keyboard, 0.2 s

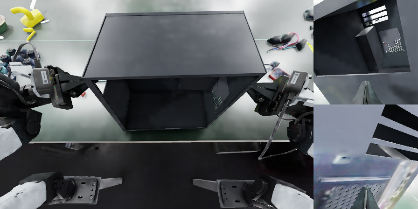R 243 316 220, -87 -1 49, 46 -35 82, 0. L -168 289 216, 95 -2 31, 30 32 -90, 0. Camera 554, 0 89 45, 100 0 0

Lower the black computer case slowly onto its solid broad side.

R> a2 r10 s1 i1 L> d3 s1 e1
